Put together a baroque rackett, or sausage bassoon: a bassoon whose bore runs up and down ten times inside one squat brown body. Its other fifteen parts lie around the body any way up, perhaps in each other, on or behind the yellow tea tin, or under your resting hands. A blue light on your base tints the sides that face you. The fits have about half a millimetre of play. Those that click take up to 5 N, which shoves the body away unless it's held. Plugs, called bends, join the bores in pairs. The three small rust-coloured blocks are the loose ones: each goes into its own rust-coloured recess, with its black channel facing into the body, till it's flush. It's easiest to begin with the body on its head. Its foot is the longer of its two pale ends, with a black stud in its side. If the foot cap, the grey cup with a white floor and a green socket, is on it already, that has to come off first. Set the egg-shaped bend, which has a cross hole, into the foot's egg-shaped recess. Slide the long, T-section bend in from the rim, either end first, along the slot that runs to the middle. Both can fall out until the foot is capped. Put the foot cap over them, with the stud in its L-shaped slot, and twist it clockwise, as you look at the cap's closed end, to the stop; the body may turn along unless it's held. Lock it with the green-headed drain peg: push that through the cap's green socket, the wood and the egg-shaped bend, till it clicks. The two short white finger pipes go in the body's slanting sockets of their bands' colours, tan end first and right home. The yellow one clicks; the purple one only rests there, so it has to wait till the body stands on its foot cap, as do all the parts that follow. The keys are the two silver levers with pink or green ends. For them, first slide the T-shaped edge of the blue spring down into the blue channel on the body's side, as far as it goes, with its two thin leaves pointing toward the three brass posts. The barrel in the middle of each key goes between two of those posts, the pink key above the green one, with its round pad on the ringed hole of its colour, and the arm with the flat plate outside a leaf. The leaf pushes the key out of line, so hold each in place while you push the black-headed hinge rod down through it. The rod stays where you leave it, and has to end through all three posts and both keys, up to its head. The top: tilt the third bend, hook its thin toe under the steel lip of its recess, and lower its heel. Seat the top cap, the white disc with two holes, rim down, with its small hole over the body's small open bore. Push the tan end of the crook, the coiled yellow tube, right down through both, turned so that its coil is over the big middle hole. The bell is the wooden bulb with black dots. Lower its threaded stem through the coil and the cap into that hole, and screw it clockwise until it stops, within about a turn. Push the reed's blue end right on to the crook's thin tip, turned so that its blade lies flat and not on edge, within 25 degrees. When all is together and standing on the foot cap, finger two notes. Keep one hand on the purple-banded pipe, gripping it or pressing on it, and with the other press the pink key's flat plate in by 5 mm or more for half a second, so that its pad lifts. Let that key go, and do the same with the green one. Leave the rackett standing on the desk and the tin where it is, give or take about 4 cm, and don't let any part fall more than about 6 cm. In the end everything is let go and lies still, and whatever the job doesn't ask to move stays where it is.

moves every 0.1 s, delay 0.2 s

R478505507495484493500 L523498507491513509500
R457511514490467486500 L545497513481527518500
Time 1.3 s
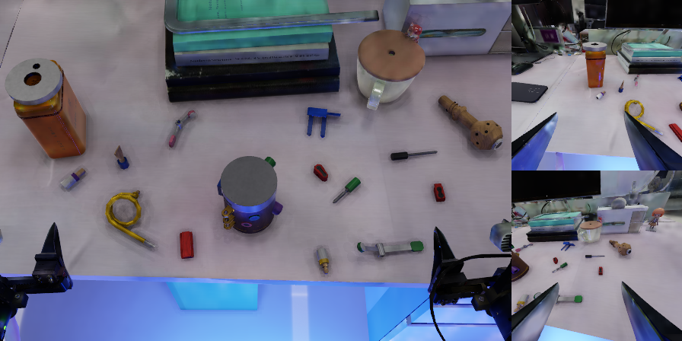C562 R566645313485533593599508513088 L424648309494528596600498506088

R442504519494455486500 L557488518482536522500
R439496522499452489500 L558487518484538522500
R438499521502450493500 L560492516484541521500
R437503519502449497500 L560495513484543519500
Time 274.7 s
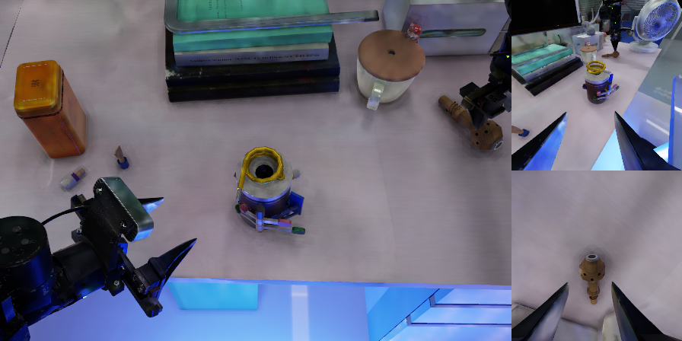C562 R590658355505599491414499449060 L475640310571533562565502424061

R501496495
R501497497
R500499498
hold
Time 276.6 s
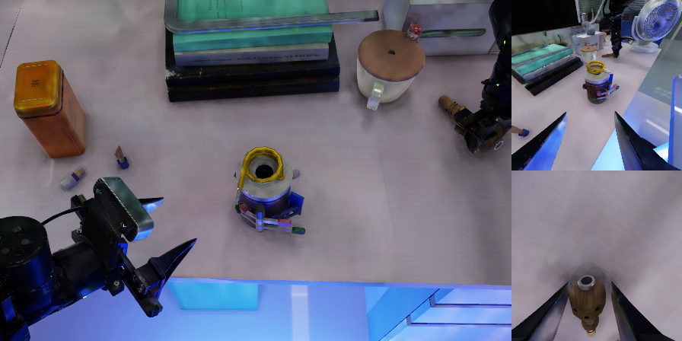C562 R591669351506599488414499449057 L475640310571533562565502424061

R500500502501500501487
R499502500500500501487
R499502500500500500487
R499502501500500500494
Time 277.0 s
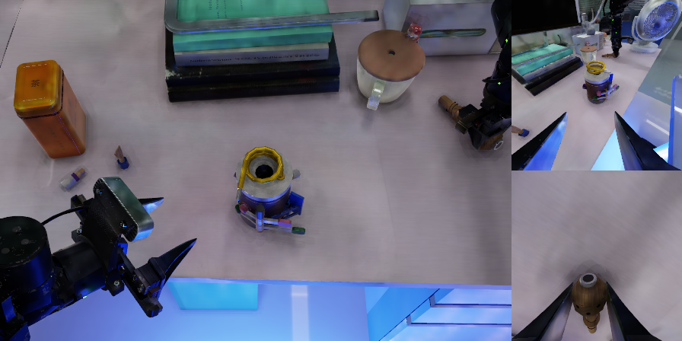C562 R592668352506599489414499450044 L475640310571533562565502424061

R499501501500500500494
R500501500500500500494
R499501500500500500504
hold
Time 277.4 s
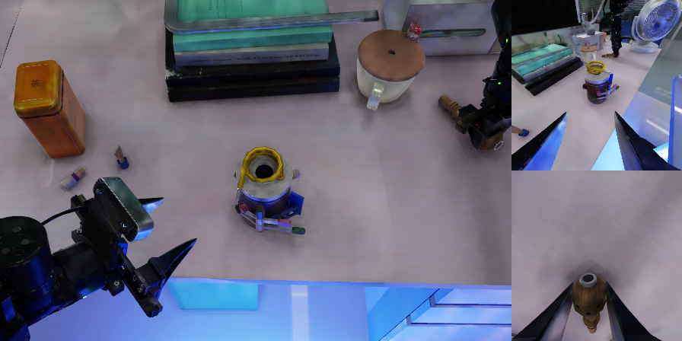C562 R592668352506599489414499450044 L475640310571533562565502424061

hold
R499489499
R498477499
R488470496505487500500
R479469492510475500500
R469468492517461498500
R464468496521455497500
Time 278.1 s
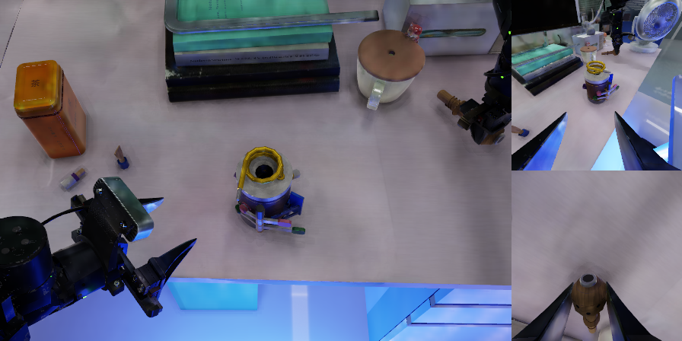C562 R589662350506600493418500442044 L475640310571533562565502424061

R462468496522452494500
R463468498523452493500
R463468497524452490500
R462467497525453489500
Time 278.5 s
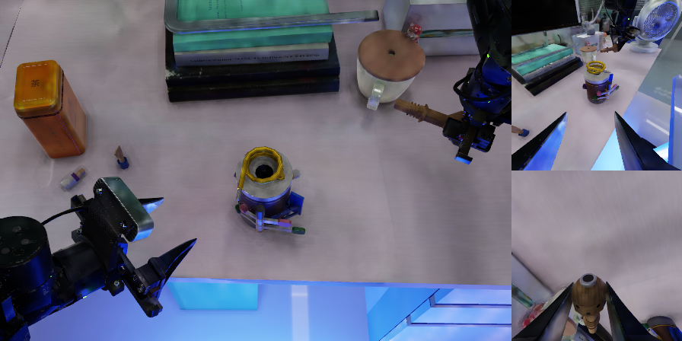C562 R574652348504598519461519410044 L475640310571533562565502424061

R461466497526454487500
R461465497528456485500
R460464497530457483500
R458462497531459483500
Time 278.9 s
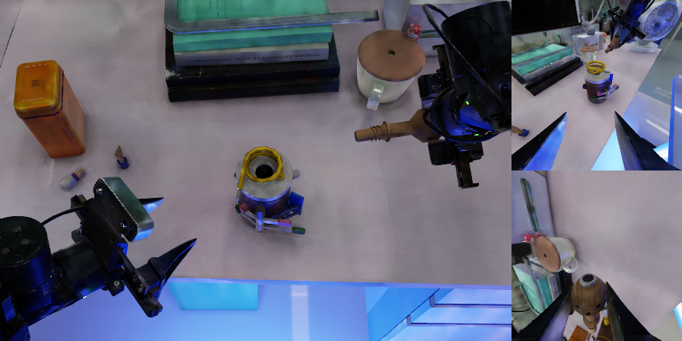C562 R558641346494588546521547414044 L475640310571533562565502424061

R457460496533461482500
R456459495535462481500
R456458495537465481500
R455456495539467481500
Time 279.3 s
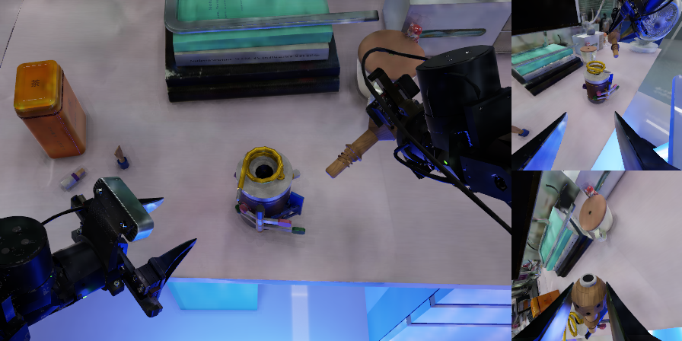C562 R539629342478570568568561459044 L475640310571533562565502424061

R453454493542470481500
R452453492544472482500
R452450490547476483500
R451448489549479484500
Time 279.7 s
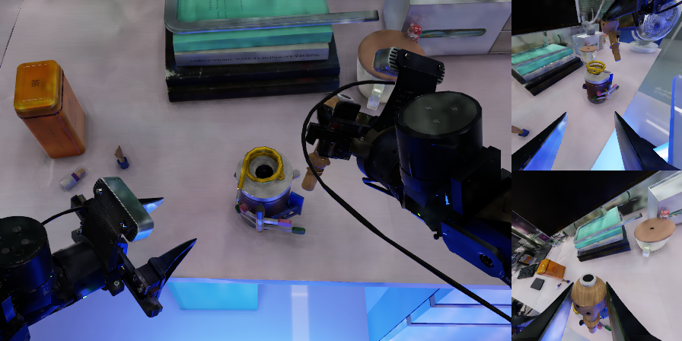C562 R522618338460548578586550513044 L475640310571533562565502424061

R461460491541486489500
R472472494532492493500
R486488498518497498500
R495497500509500501500
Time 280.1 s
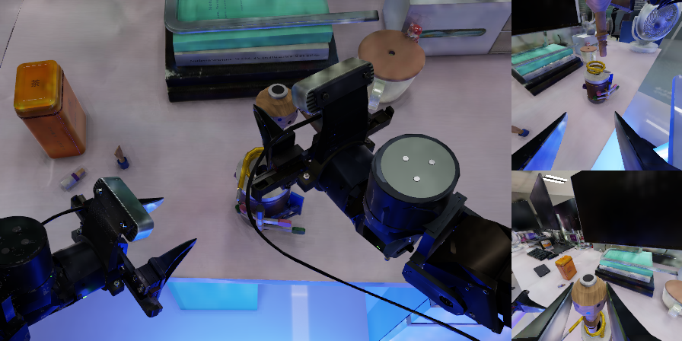C562 R501604331441513580581510558044 L475640310571533562565502424061

R500503501505501503500
R501505501504501503500
R502506502504501503500
R502505502504501503500
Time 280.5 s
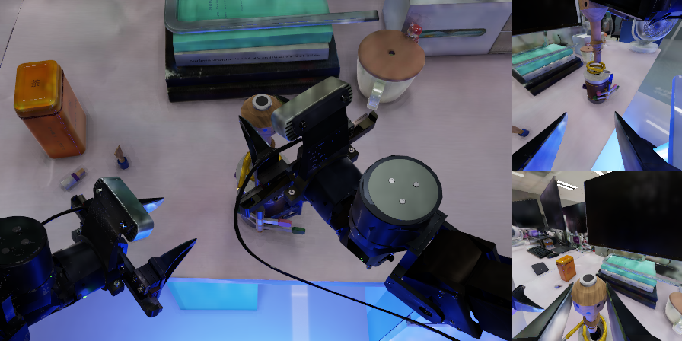C562 R498608330439508579580502561044 L475640310571533562565502424061

R502505503503501503500
R502505503503501503500
R502499502503501503500
R501492501503500503500
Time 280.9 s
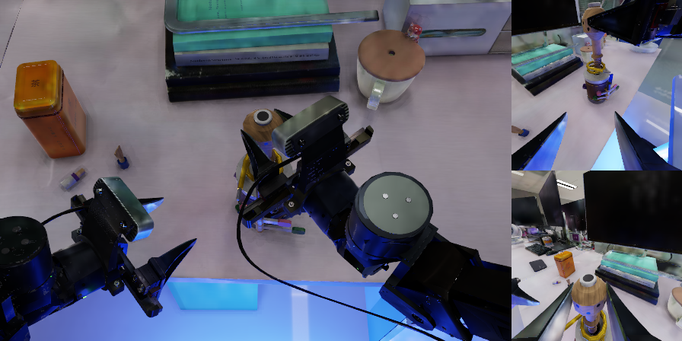C562 R499615331440508579580502560044 L475640310571533562565502424061

R501490502503500503500
R501491502503500503500
R500490501503500503500
R500491501503500502500
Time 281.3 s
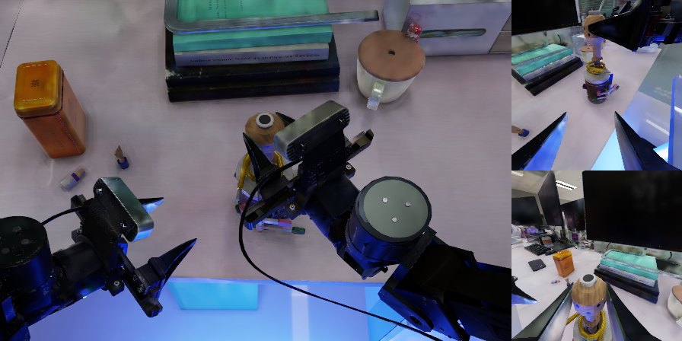C562 R499616331440507580580502560044 L475640310571533562565502424061

R500493501
R500494501
R500496501
R500497500
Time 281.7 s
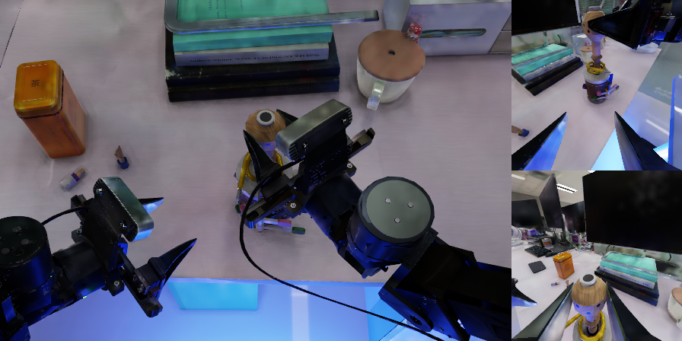C562 R499614331440505580580502560044 L475640310571533562565502424061

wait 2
R500500500
R500502500
R500503499
R500505499
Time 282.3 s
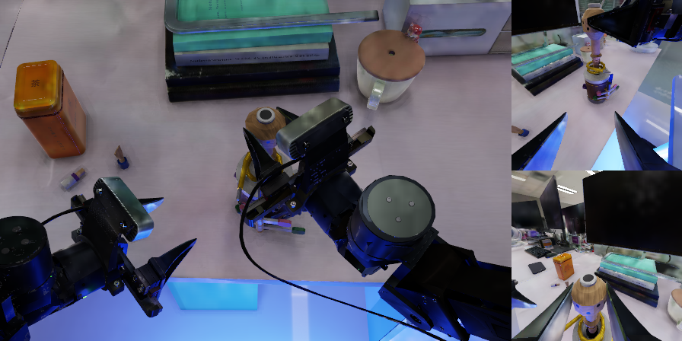C562 R499614331440504580580502560044 L475640310571533562565502424061

R500506499
R500505500
R500504500
R500505500
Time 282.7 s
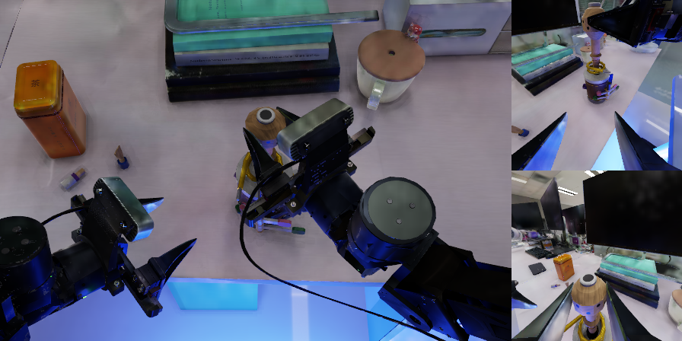C562 R499613331440503580580502560044 L475640310571533562565502424061

R500504500
R500502500
hold
hold
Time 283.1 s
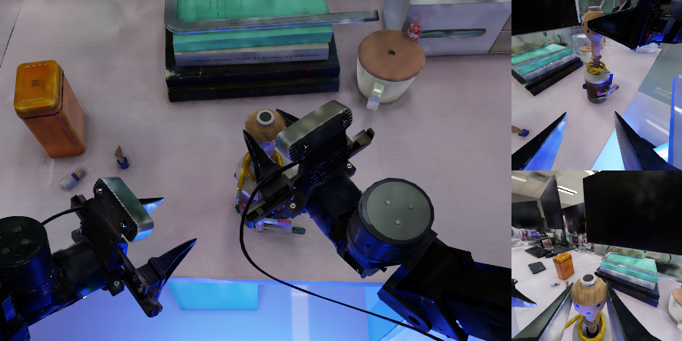C562 R499615331440504580580502560044 L475640310571533562565502424061

R500501500
R500502500
R500503499
R500502500
R500502500
hold
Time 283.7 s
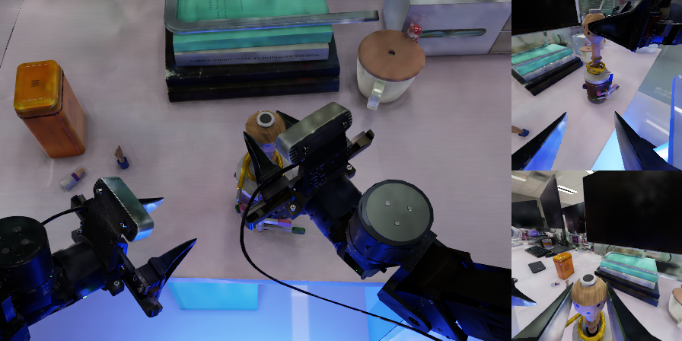C562 R499615331440504580580502560044 L475640310571533562565502424061

R500502500
hold
hold
hold
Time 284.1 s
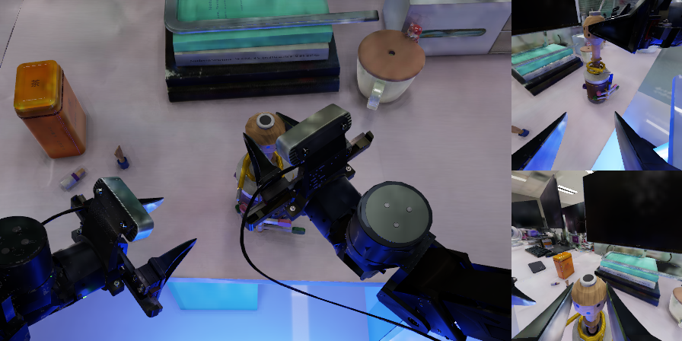C562 R499616331440504580580502560044 L475640310571533562565502424061

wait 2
R500504500
R500508500
R500510500
R500508500
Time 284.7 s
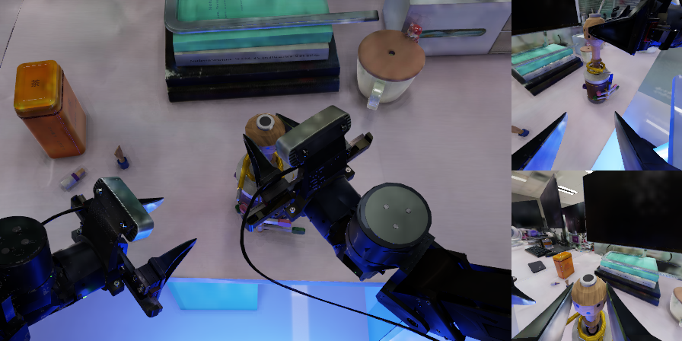C562 R499616331440504580580502560044 L475640310571533562565502424061

R500507500
R500508500
R500508500
R501509500
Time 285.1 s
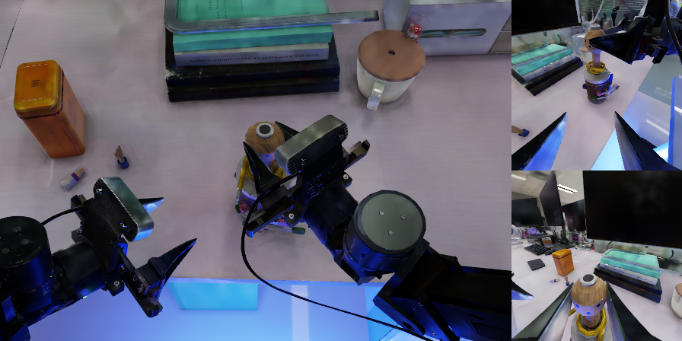C562 R499621331440504580580502560044 L475640310571533562565502424061

R501505500
hold
hold
hold
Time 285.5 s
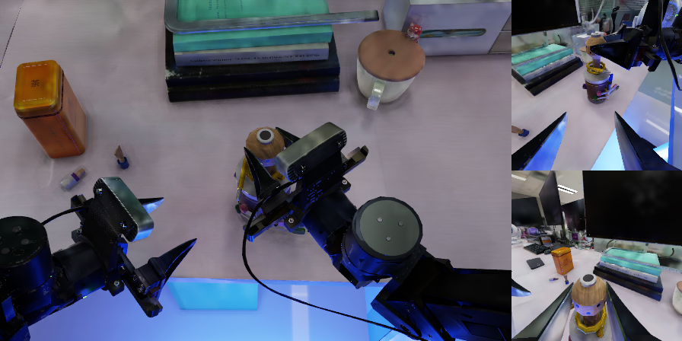C562 R499623331440504580580502560044 L475640310571533562565502424061

R500500501500500500515
R500500501500500500515
R500501500500500500510
hold
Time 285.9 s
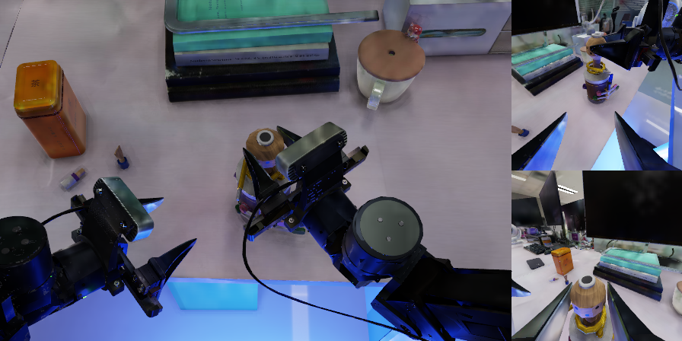C562 R499623331440504580580502560052 L475640310571533562565502424061

hold
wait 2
R503501496
R506501492
R507499490
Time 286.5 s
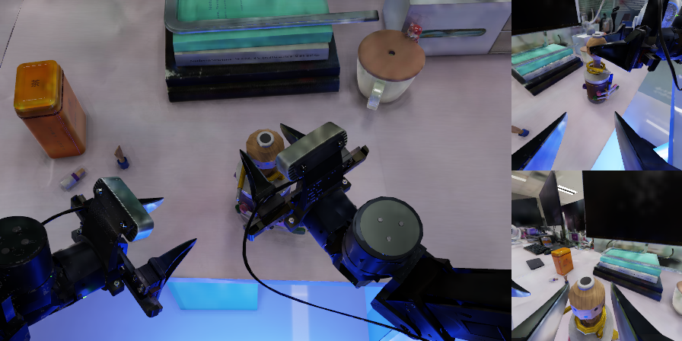C562 R499623331440503580580502560058 L475640310571533562565502424061

R507497490
R507497490
R507498490
R508499491
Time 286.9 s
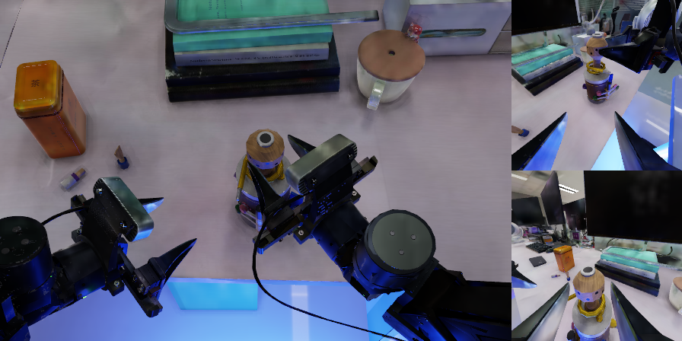C562 R502624327439504579579502561058 L475640310571533562565502424061

R508499491
R505499495
R502500498
hold
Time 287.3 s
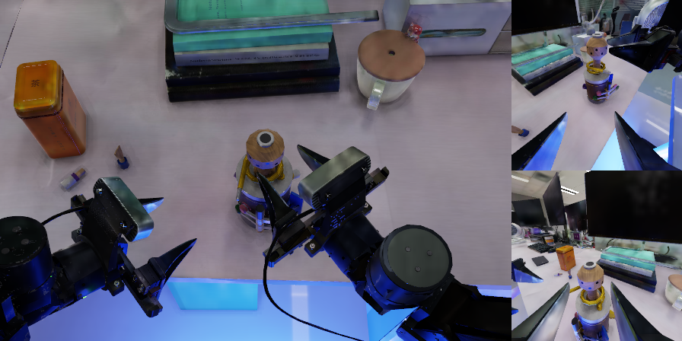C562 R504624323439503579579502561058 L475640310571533562565502424061

hold
R502495499507500479500 L512504505504497496510
R503492499514498458500 L524509510508494491510
R502492500517494446505 L528508515511490487517
R501501500516492441505 L528499518514488485512
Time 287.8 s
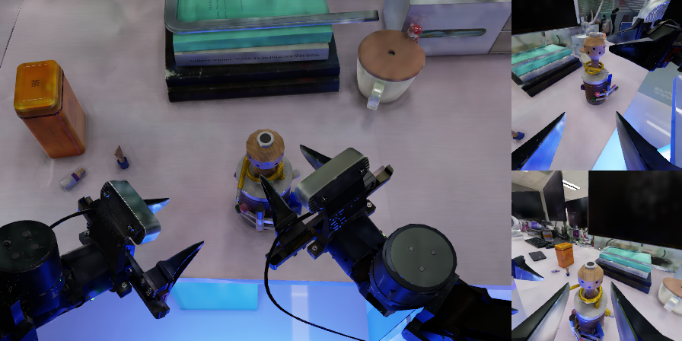C562 R505622323440507579579488561058 L478643310571532563566502425067

R501503499516488441505 L524493518514489486512
R501502499516484442500 L520491517512491487507
R500501500516480444500 L515490517507494491500
R500501500515478446500 L511492515504497495500
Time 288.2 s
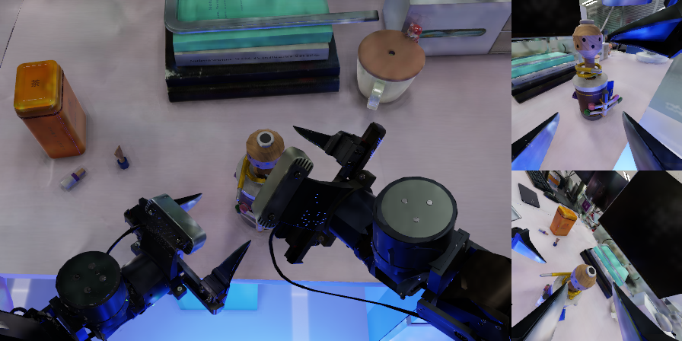C562 R504620323444530577542430558063 L489649315567516573573503432085

R499502501513474447505 L510497514501498498500
R500502501512472448505 L510501513
R499502501511468451505 L505501509
R499503501510466452500 L500503504
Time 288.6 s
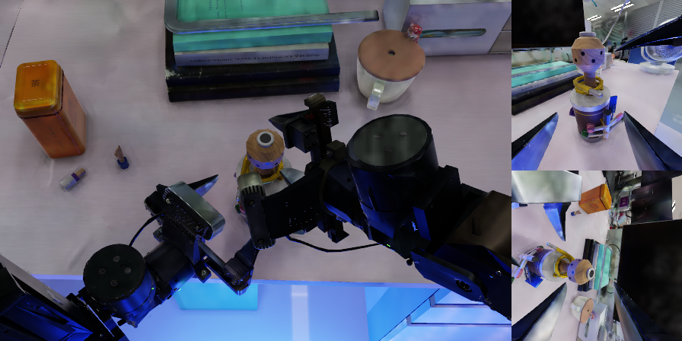C562 R503620323450551570473414544067 L495647320565507575575502434087

R498503501509463455500 L498503501
R498503501507461457500 L499502501
R498503502505458459500 L499502501
R498503502503456461500 L499502501
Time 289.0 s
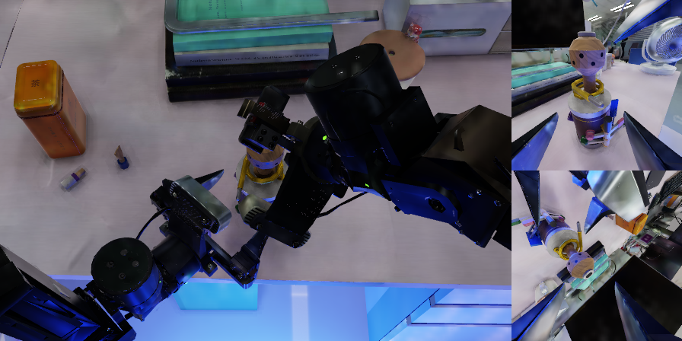C562 R503620325458569558419443510070 L496647321565507575576502435087

R498504501501454464506
R498504501500453466506
R502511497494469475500
R506518493490486483500
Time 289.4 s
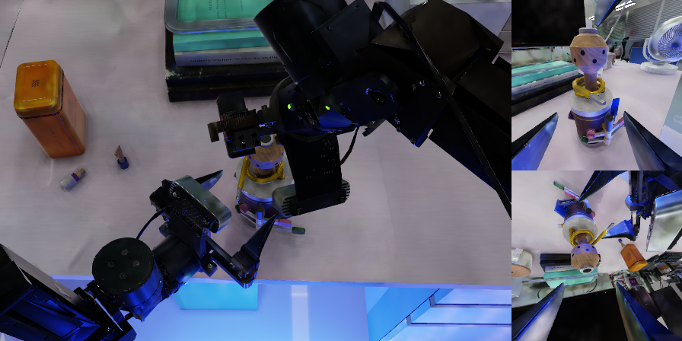C562 R502620328466584542410484459074 L495647322565508576576501435087

R507520492488496488494
R505519494488499489494
R505518494488499489493
R506519493488499489495
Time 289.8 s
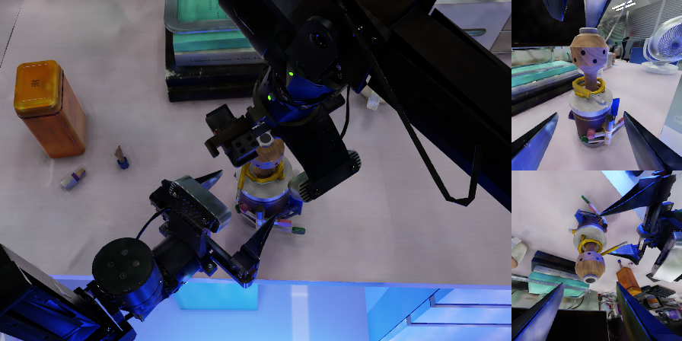C562 R503624328477593527418496443072 L495647322564508576576501435087

R507518493488500489494
R507517493488500489500
R507511493491500492500
R507505493495500495500
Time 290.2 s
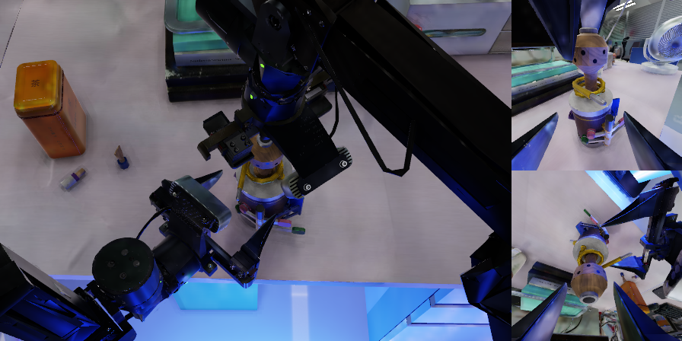C562 R503631328488598515418499443064 L495647322564508576576501435087

R505499495
R505499496
R505500496
R504500496
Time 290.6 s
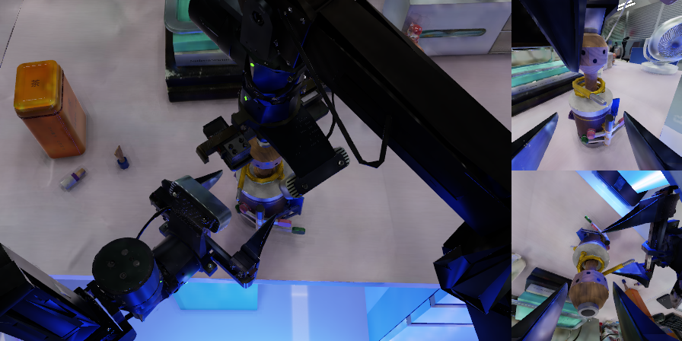C562 R504632327492599511418500443064 L495647322564508576576501435087

R503499497
R502500498
hold
hold
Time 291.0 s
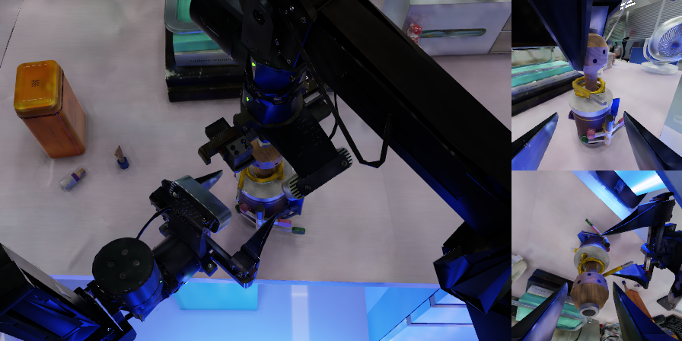C562 R505632326493599510418500443064 L495647322564508576576501435087

hold
hold
L505500506
R500499499 L511500512
L513502514
